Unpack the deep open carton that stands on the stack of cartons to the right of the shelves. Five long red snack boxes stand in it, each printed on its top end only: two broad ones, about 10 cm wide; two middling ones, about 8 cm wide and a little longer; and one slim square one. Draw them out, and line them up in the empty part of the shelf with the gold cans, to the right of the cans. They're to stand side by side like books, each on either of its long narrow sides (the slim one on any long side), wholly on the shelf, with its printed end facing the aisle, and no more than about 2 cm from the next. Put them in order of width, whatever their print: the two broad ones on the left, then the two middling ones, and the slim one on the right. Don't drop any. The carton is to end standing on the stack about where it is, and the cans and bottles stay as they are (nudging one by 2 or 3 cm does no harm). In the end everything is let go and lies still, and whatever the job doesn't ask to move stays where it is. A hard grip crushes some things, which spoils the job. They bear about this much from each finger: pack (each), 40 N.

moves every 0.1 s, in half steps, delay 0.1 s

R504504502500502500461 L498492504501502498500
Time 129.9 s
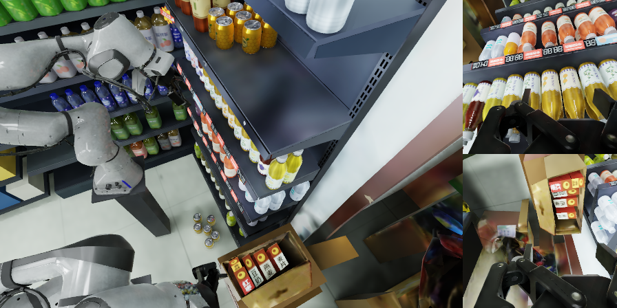C558 R501659256545589511475500597089e353614234 L462660414547588510478500598088e319615366

R507506504501506503461 L495486504500502496500
R518516510502512505464 L489464512500506491500
R530522516502520508474 L481444517501510487500
R544534524503528511485 L474420522501516482500
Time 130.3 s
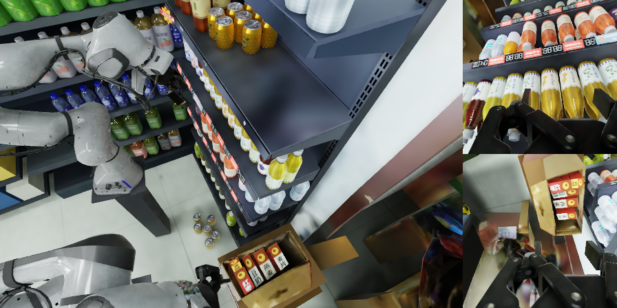C558 R501661256544589511478499598060e354613235 L461658415549587510478501598088e318616366

R557540529502534513495 L468408526500518479500
R565542531503538515500 L462402523500520479500
R572542531503540515500 L460402519500522479500
R562526520503530511500 L471430507499518486500
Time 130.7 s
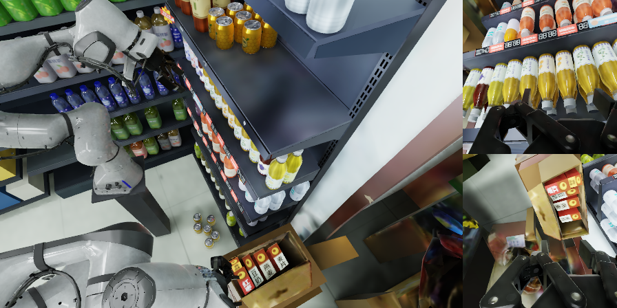C558 R505666260541591506491497600050e360607238 L459648419557582508484502599088e314620367

R564526521505530512500 L472430505499518486500
R564528524505534512500 L474426506499520486500
R569532529506538515500 L471414511498522483500
R573538533506540515500 L467406514499524481500
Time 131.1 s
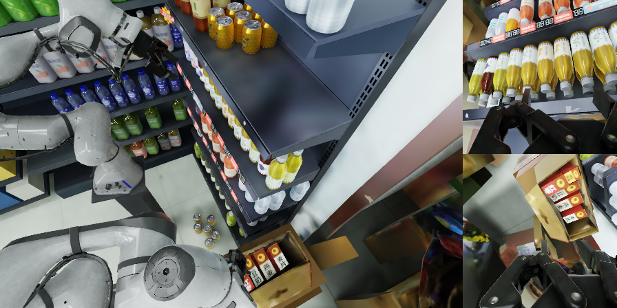C558 R512672264535594501510496599050e372598244 L454635423566575505491502600088e310626369

R577542535505540516500 L467402514497524480500
R578544536506540517500 L465402513497524480500
R578544536507540516500 L466402511497526480500
R578544536507540516500 L468402512498526478500
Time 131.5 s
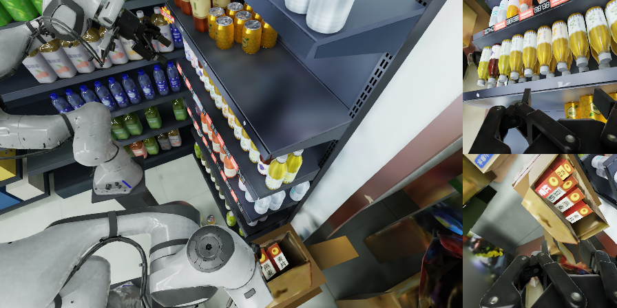C558 R518678268528596496527496596050e384592249 L450624427572569500498501600088e308629373

R562530527506530510500 L477428504497522485500
R562530527505530512500 L477428504497522485500
R562530527505532512500 L477424505497522485500
R550520521503526511500 L480440503497518489500
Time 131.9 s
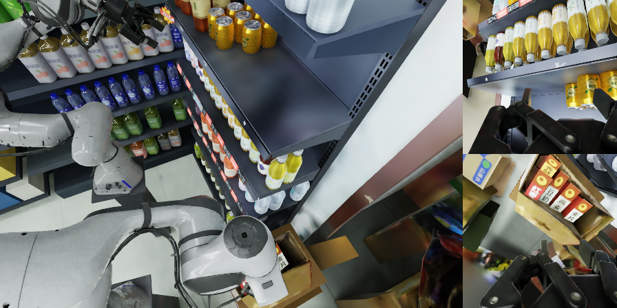C558 R526685272520598495545495589050e400589253 L446611431579561494507501600088e306631380

R554526523502528513500 L477436504496520486500
R555532524501532514500 L477432505496520486500
R561536526502536517500 L479438505498520487500
R564542528501538519500 L480446503497518489500
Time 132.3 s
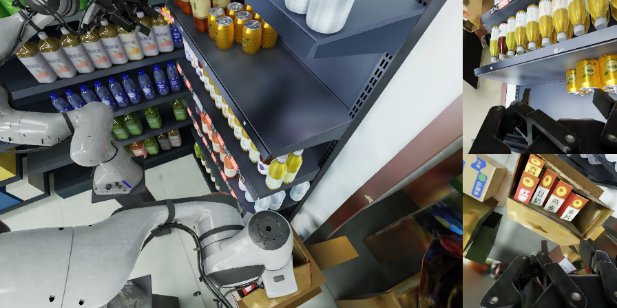C558 R531689276516599495556495583050e410588254 L444603433582556490511500599088e306632383

R566546529503538520500 L489466496497514494500
R567548528503538520500 L493480492497512496500
R562554525502534517500 L494488490498510499500
R556558522501530514500 L494492490498510499500
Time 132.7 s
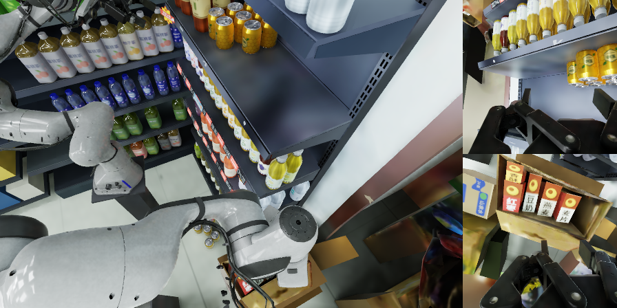C558 R539697281507600496572498569050e427589254 L442598435584552487515500599088e306632387

R548562517499526513500 L494492490498510499500
R540566515500522512500 L494492490498508499500
R532568513500518509500 L495492493498508499500
R528568511501514507500 L498494495
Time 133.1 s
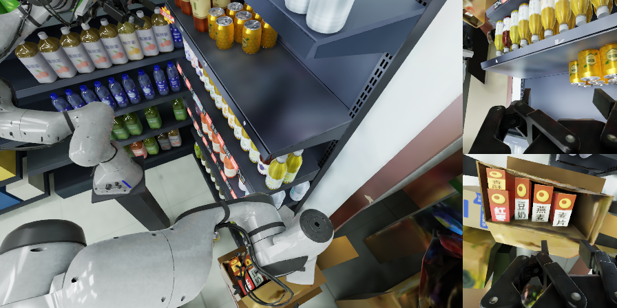C558 R544707283500600496580502560050e439592253 L441597434584552485517500599088e306632388

R526570510500510504500 L499496497
R527572508499508502500
R526572507500506500500
R522568505
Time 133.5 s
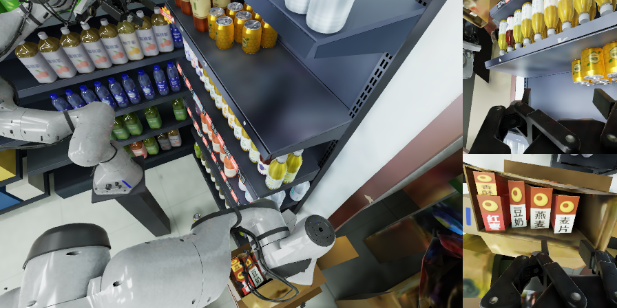C558 R545717284496600497583505556050e447596253 L441596433584552483520501598088e306632389

R520552504
R518544501
R516538500
R515532501
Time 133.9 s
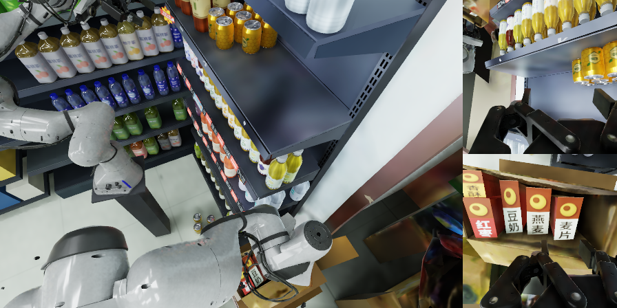C558 R546726284495600498583506555050e453598252 L441596433584552483520501598088e306633389

R513530501
R512526500
R512518500
R512518500
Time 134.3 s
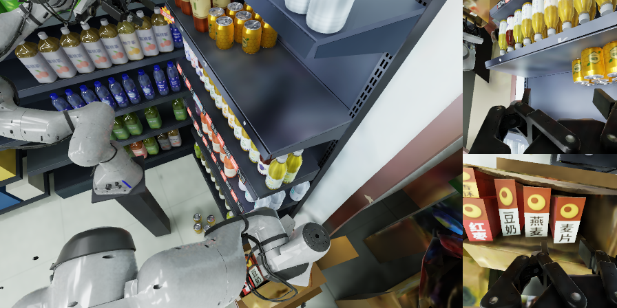C558 R546730284495600498583506555050e455600252 L441596433584552483520501598088e306633389

R510518499
R510520499
R510518499
R510514499
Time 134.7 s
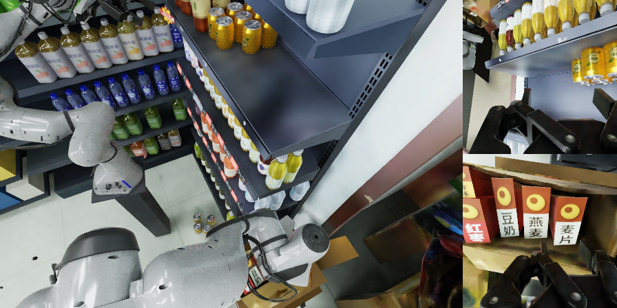C558 R546732284495600498583506555050e456601253 L441596433584552483520501598088e306633389

R510508499
R510504499
R510504499
R507504499
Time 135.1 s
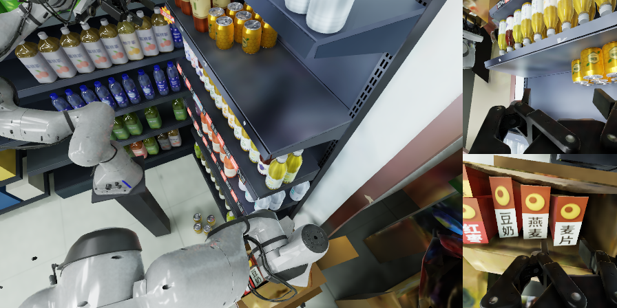C558 R546733284495600497584505555050e457601253 L441596434584552483519501598088e306633389

R504504500
hold
hold
hold
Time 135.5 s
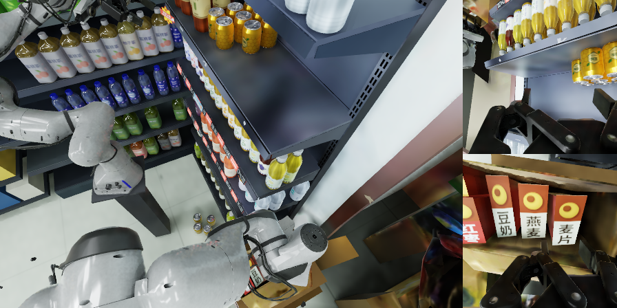C558 R547734284496600497584505554050e457601253 L441596434584552483519500598088e306633389

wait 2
R505502507500502500500
R510508515501504498500
R512512516
R510518515
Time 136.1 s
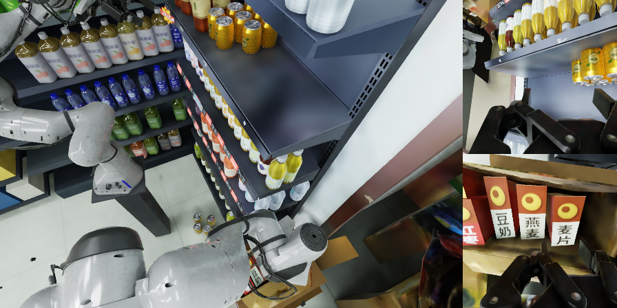C558 R548734285497600497584504553050e458602253 L441596433584552483519500598088e306633389

R509530509
R507538504
R506530501
R506530501
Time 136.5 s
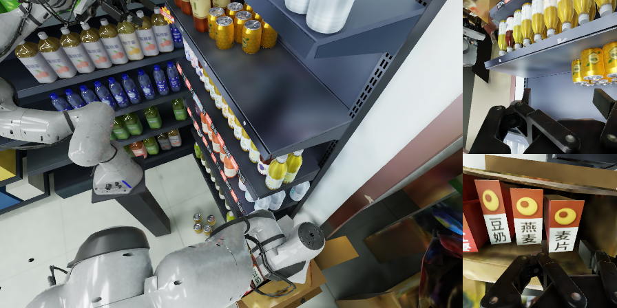C558 R548738286497600497585504553050e460603254 L441596433584552483519500598088e306633389

R506528501
R506526501
R506522501
R506520501
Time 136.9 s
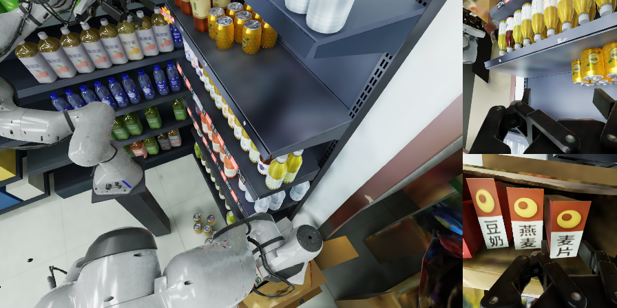C558 R548743286497600497585504553050e462605254 L441596433584552483519500598088e306633389

R506518501
R506518501
R506518501
R506514501
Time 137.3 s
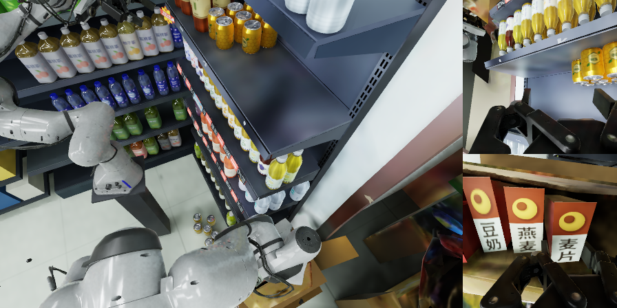C558 R548745286497600497585504553050e464606254 L441596433584552483519500598088e306633389

R506508501
R505504503
R505500503
R506500501
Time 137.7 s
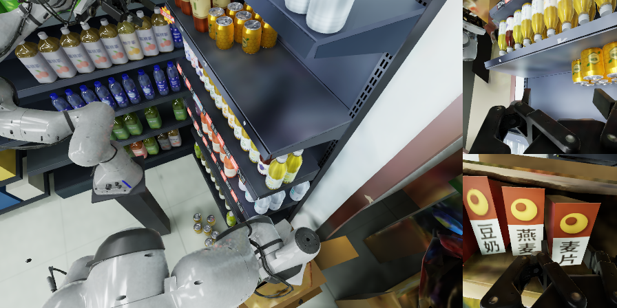C558 R548747286497600497585504553050e465607254 L441596433584552483519500598088e306633389

R506500501
hold
hold
hold
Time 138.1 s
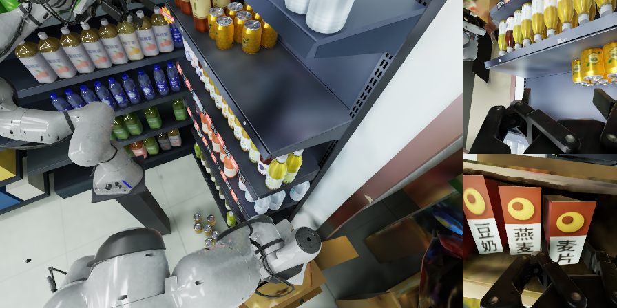C558 R549747286498600497585503553050e465607254 L441596433584552483519500598088e306633389

hold
hold
hold
R498498499499500502460
R498498499499500502460
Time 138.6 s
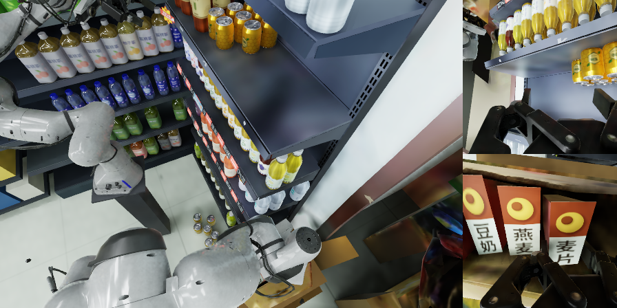C558 R549747286497600497585504553050e465608254 L441596433584552483519500598088e306633389

R496498498499500502460
R496498498499500502463
R495500497499500502470
R495500497499500502470
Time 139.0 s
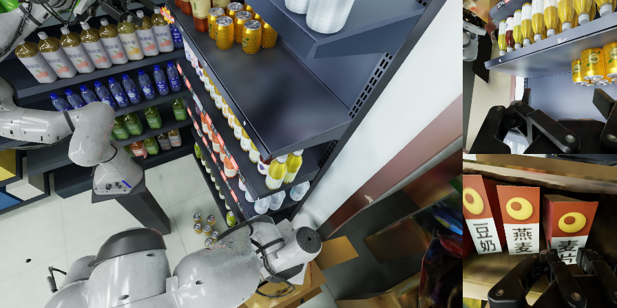C558 R549747286498600497585503553030e465608254 L441596433584552483519500598088e306633389

R495490497499500502470
R496480498
R498450499
R501420498
R504380502
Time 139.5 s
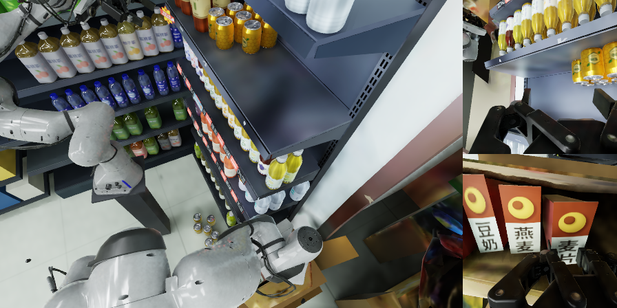C558 R549747286497600497585505553030e465608254 L441596433584552483519500598088e306633389

R503348506
R499330511
R493324512
R492326511504496500490
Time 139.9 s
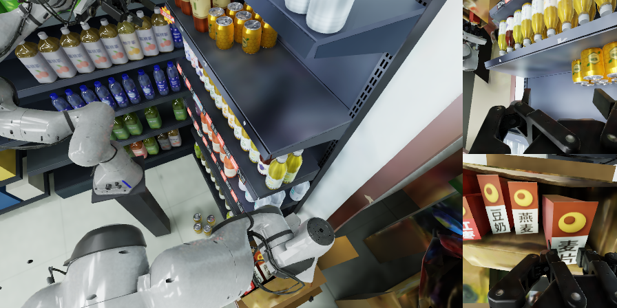C558 R551728285497600494586506551030e457601254 L441596433584552483519500598088e306633389

R492332511506496501490
R492336511506496501490
R492340514507496499490
R493340517507496499490
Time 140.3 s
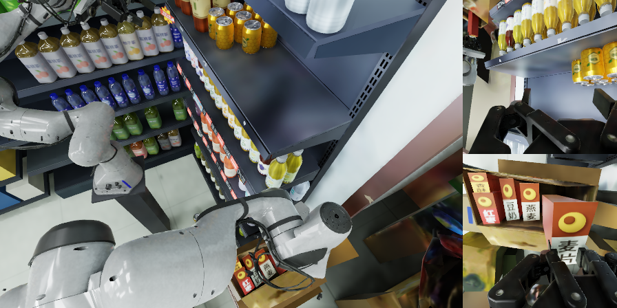C558 R552704285497600494586506551030e447596254 L441596433584552483519500598088e306633389

R492340518507494499490
R481342526507490499490
R471344532506488497490
R451352544507482492490
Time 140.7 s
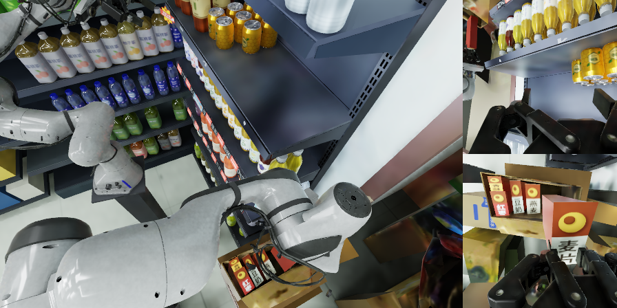C558 R551682286498600494585505552030e440593254 L441596433584552483519500598088e306633389

R432360554504476489490
R409374562503470486490
R393386567501466482490
R381396567502462480490
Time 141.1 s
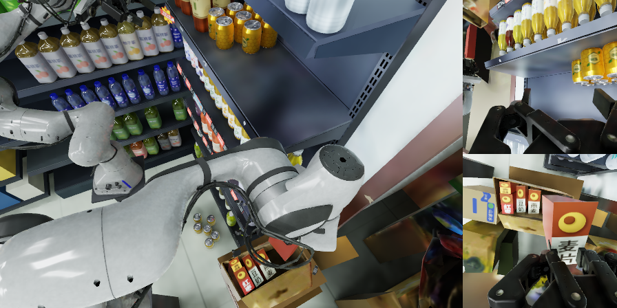C558 R544661294505600493580501560030e429590255 L441596433584552483519500598088e306633389

R374406563500462479490
R370410559500462479490
R372412555498462478490
R373414556498462478490
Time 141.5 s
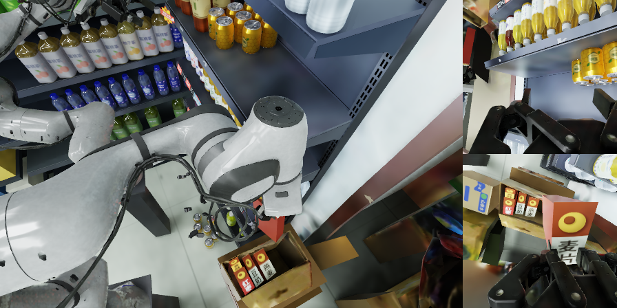C558 R528646305516598493568494573030e411588254 L441596433584552483519500598088e306633389

R376414555498462478490
R378416556497462480490
R381416555497462480490
R384416557497462480490
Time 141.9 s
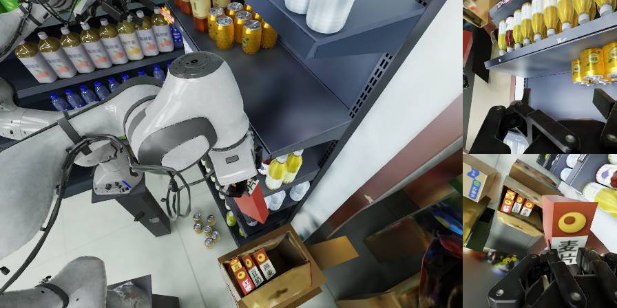C558 R513633313526596494556490582030e397589252 L441596433584552483519500598088e306633389

R385418560498460478490
R388416562498460478490
R390414563495460479490
R397408567496458477490
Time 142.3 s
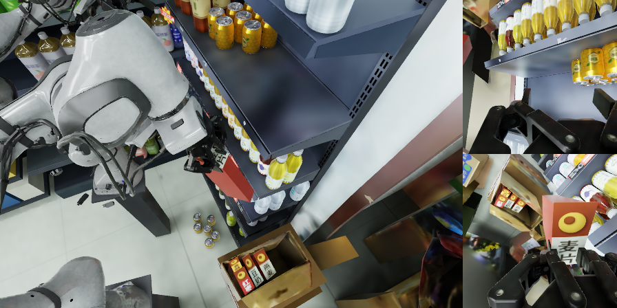C558 R494619323539592498537486592030e384593247 L441596433584552483519500598088e306632389

R407402574495454477490
R424402579494452474490
R442404580492450473490
R467408580490450472490
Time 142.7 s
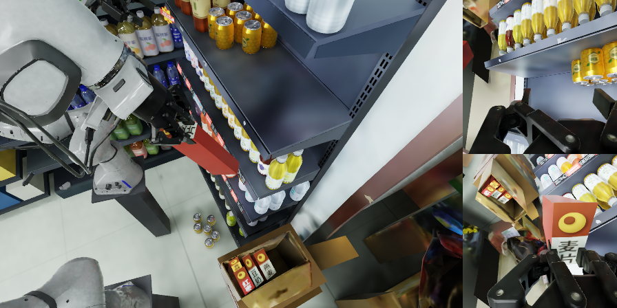C558 R479605334550587506515485598030e377595244 L441596433584552483519500598088e306632389

R488410580491448467490
R512414586491448466490
R528418591491446466490
R540424590491448467490
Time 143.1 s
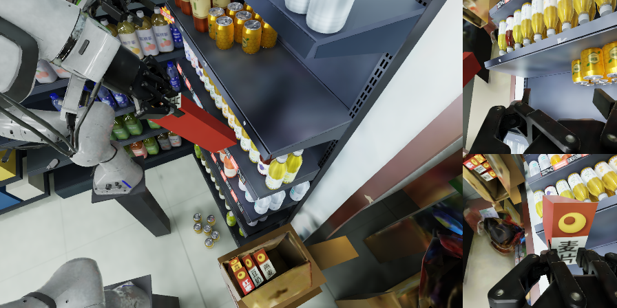C558 R475593343559579515491488599030e377595244 L441596433584552483519500598088e306632389

R547428590491448467490
R553442586492454468490
R557454584495458468490
R561474577499466468490
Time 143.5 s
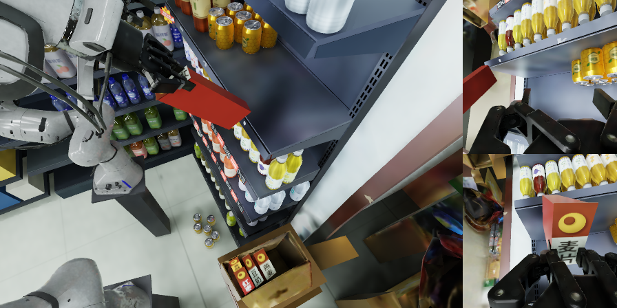C558 R481584353566571526469495595030e382593245 L441596433584552483519500598088e306632389

R564488570503472470490
R563508560505480471490
R562522553506486472490
R562528545506490472490
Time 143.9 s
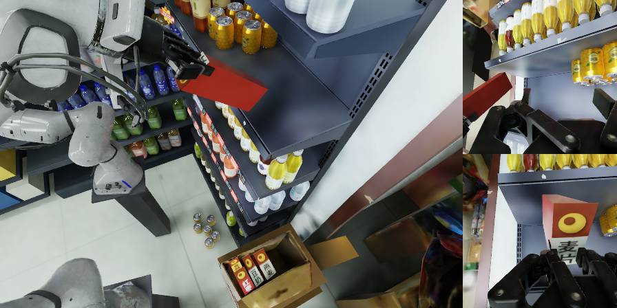C558 R490584362570562534459497591030e386592247 L441596433584552483519500598088e306632389

R562530541509494471490
R561532538509496471490
R558532539511498472490
R557536538510498474490
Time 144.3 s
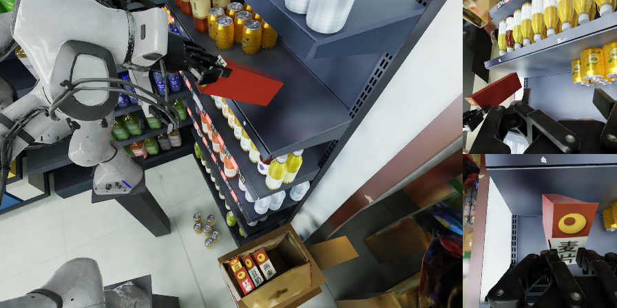C558 R499589367576553537457499590030e387591249 L441596433584552483519500598088e306632389

R555536537510496474490
R553540536509496475490
R550542534508496477490
R546546532508496482490
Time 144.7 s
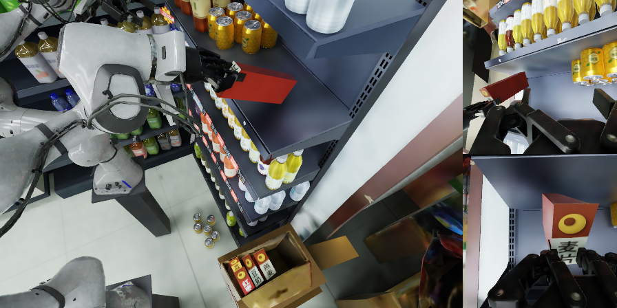C558 R508596372581544539457499590030e388591254 L441596433584552483519500598088e306632389

R543548533508496482490
R540552531507496483490
R538556530506494485490
R534562525504496489490
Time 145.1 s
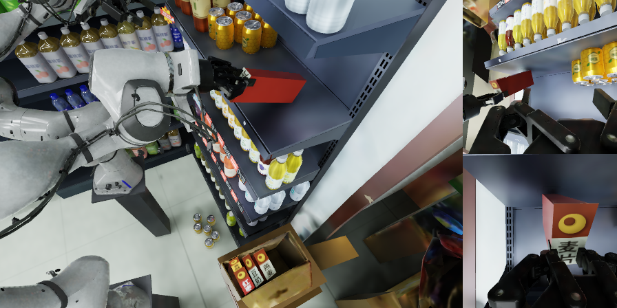C558 R514603376584536540457499590030e389592260 L441596433584552483519500598088e306632389

R530566521502496492490
R523558517501496494490
R518554512
R513550509
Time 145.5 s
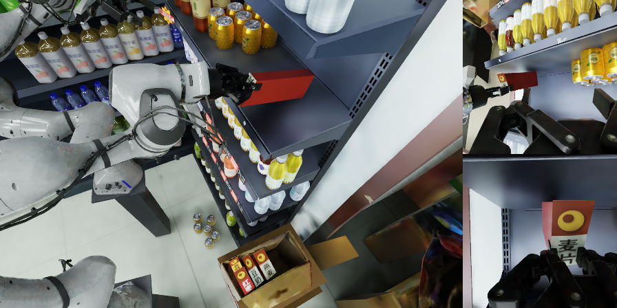C558 R519610379585533542456499590030e390593267 L441596433584552483519500598088e306632389

R511546506
R509544505
R507538504
R507538504
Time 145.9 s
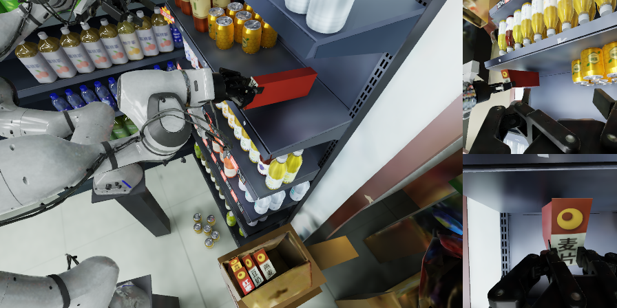C558 R520613380585532542456499590030e391593270 L441596433584552483519500598088e306632389

R507536504498498495490
R507538504
R506534501
R503528499
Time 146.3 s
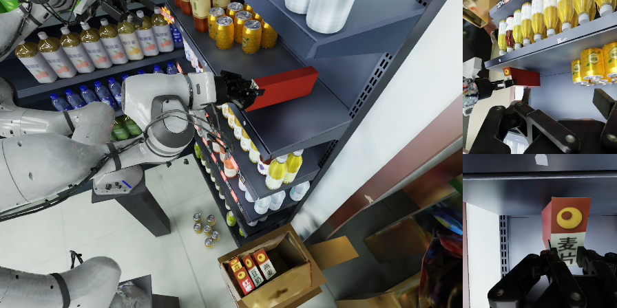C558 R521616381585532542456499590030e391594272 L441596433584552483519500598088e306632389

R501522498
R501520498
R501520498
R503518499
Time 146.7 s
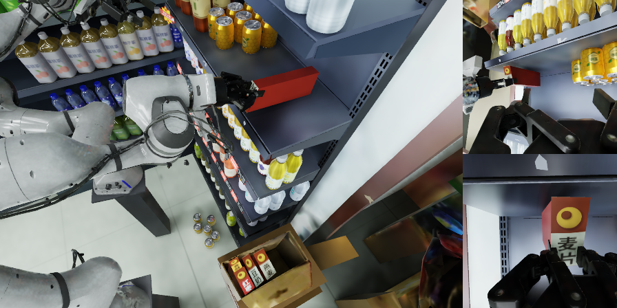C558 R521617381585531542456499590030e390595273 L441596433584552483519500598088e306632389

R501516498
R501512498
R500506500
hold
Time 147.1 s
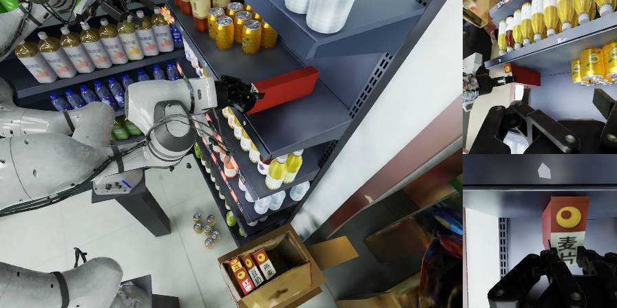C558 R521619381585530543455500589030e389596275 L441596433584552483519500598088e306632389

hold
hold
hold
hold
R500496500502500501522
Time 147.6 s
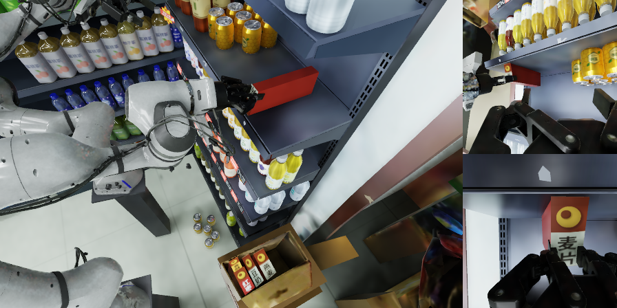C558 R521620381585530543455500589030e389596276 L441596433584552483519500598088e306632389

R500496500502500501522
R494494494502500501522
R488492489502500501514
R479490484500500500505
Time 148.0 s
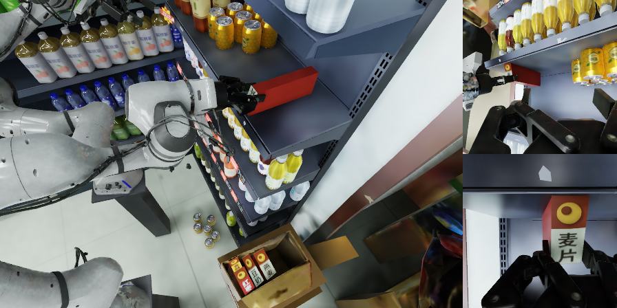C558 R521619380585530542455500589049e388596275 L441596433584552483519500598088e306632389

R467490482
R460492478
R456494476
R448494467
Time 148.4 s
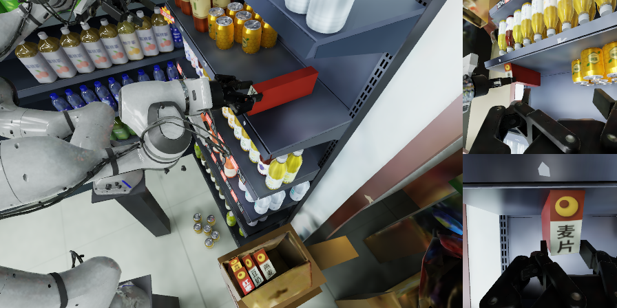C558 R518617379585529544455499589052e386596272 L441596433584552483519500598088e306632389

R441492458
R436494451496504503500
R431494446497506505500
R436504438498508508500
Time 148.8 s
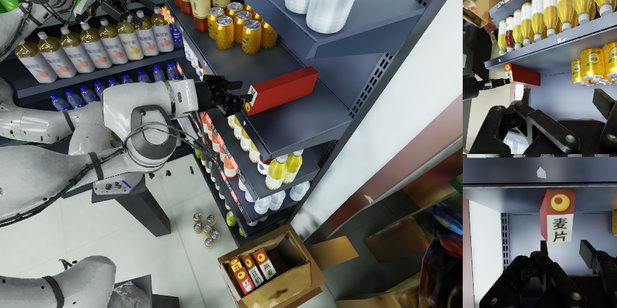C558 R511614375585529544454498589052e380596266 L441596433584552483519500598088e306632389

R442514432496512511500
R461528426499514515500
R473540424498518520500
R488548423499518522500
